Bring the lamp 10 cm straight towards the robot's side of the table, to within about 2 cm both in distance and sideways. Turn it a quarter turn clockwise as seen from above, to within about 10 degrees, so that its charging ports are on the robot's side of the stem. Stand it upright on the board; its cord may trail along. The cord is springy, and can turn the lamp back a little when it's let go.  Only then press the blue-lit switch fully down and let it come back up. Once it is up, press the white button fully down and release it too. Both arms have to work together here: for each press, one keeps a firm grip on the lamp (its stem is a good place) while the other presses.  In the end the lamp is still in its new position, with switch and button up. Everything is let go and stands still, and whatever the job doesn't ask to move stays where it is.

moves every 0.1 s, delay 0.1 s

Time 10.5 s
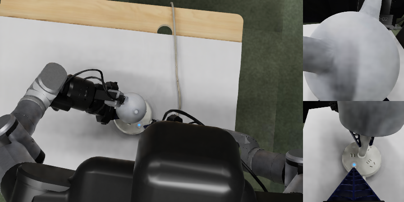C580 R489878298422554531537500593000e580784256 L484870307583553481478500402022e419783275

R498501502
R496501503
R496500502
R496502502
R496503502
R496503502
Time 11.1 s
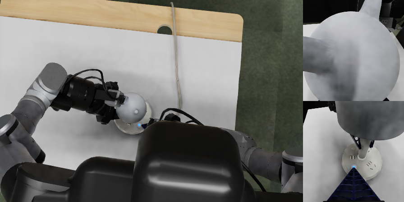C580 R487878299422554531537500593000e578785257 L484870307583553481478500402022e419783275

R497504502
R497505502
R498504501
R500503500
R500503500
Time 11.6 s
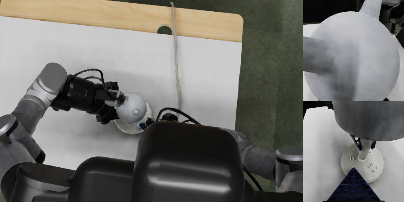C580 R486880300422554531537500593000e575786258 L484870307583553481478500402022e419783275

R500503500
R500503500
R500503500
R500503500
R501503500
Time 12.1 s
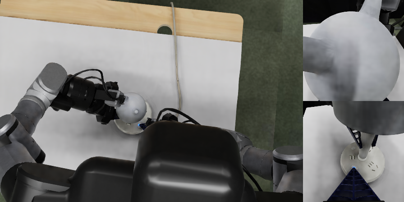C580 R486882300422554531537500593000e574786258 L484870307583553481478500402022e419783275

R501503500
R501504500
R501504500
R500500500
R500500500500500500500
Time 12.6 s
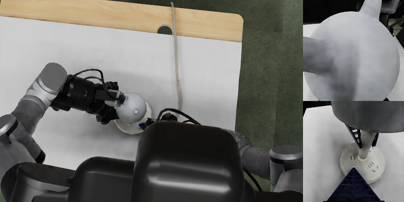C580 R486882300422554531537500593000e573786258 L484870307583553481478500402022e419783275

hold
hold
R501503499
R501504499
R501503499
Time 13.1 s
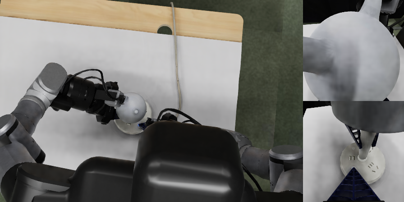C580 R485882300421553532537500593000e572786258 L484870307583553481478500402022e419783275

R502503499
R502503499
R502503499
R503503499
R503503499
R502503499
R502503499
R503500499
R503498499
R502493499
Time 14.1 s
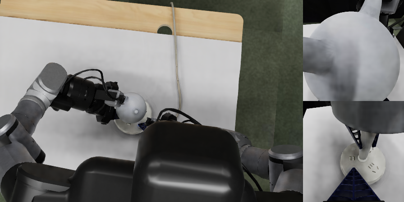C580 R486882300422554531537500593000e573786259 L484870307583553481478500402022e419783275

R500489500
R500486503501500501514 L500500500500500500525
R501485506501500502509 L500500500500500500525
R503486509501500503524 L496500501500499500521
R504486512501500503519 L493500502500497500500
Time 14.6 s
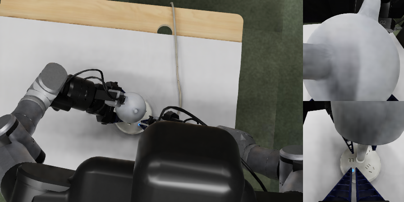C580 R487876302421552532538501593016e578784259 L484870307583553481478500402046e418783274

R503487510501500502529 L484501504500493500500
R502487507501500502519 L477500506500491500500
R496489506501500502510 L473503505500488501500
R492491507 L475504504500487501500
R492494504 L485503499499492500500
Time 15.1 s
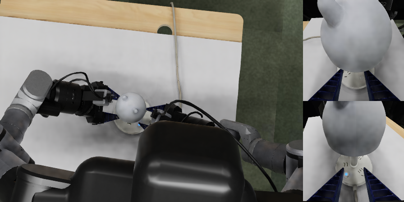C580 R487871306419550532537501593046e580782261 L474871309584554496495500400047e412782268

R489496506 L491506496500493500482
R485498507 L492509494500491500482
R485498508 L492511491499491500489
R491500506 L496508494500493500479
R494500505 L498507494500495500480
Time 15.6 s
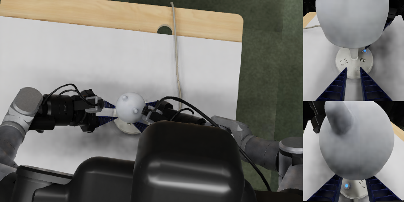C580 R481870308419549532537501593046e576783263 L470875307584554508509500400020e409784260

R495499504 L498506494500496500490
R495499504 L498505496500496500500
R496499504 L499504496500497500500
R497500503 L500503497500498500500
R498500502 L499503498500497500492
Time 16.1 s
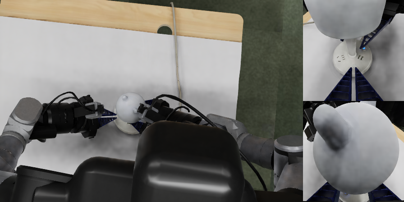C580 R478870309419549532537500593046e574783264 L470878305583555512514501401009e409785256

R499499502 L499503498500497500492
R499499502 L499503496499498500500
R499499501500500500460 L499501498
R499500501500500500460
R500500501500500500468
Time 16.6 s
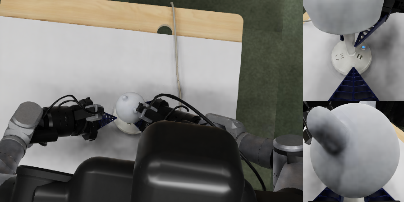C580 R478870309419549532537501593022e574783264 L469879304582555514517500401000e409785255

R500500500500500500478
R500499500500500500478
R500499500500500500478
hold
R500500500
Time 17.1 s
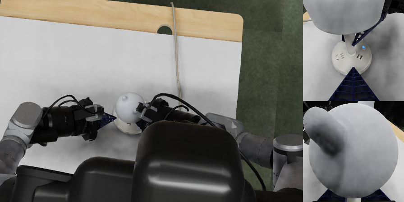C580 R478870309419549532537501593022e574783264 L469879304582555515517500402000e409785255

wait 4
L502500501
L504500501
L505501501
L506501500
L506502501
L505502501
